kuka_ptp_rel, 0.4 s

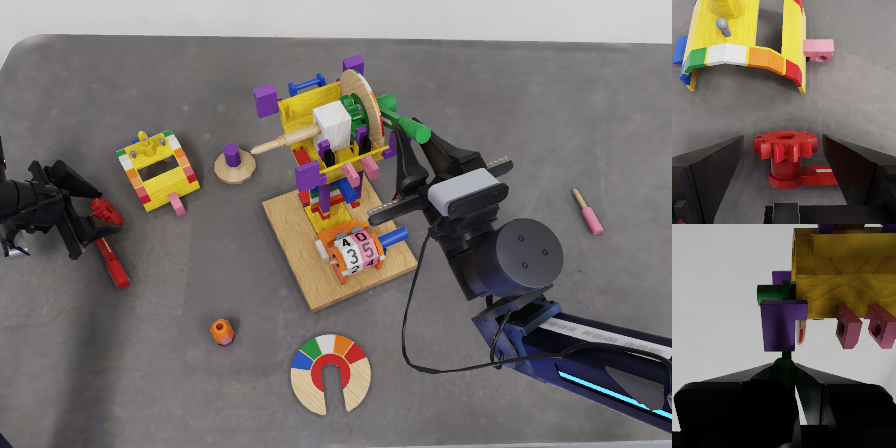R joints 32 86 33 68 7 -2, 376 -89 280, 88 42 23, -43 90 1, 18. L joints 20 113 73 -33 35 -108, 419 342 32, 38 -47 -79, -83 -56 -6, 67. Camera 8 -2 700, 51 -2 -86, 0 -100 2

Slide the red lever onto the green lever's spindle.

R: GRIP(0.0)
L: PTP_REL {A1 0.07, A2 -0.13, A3 -0.47, A4 0.52, A5 0.32, A6 0.15}
L: GRIP(13.3)
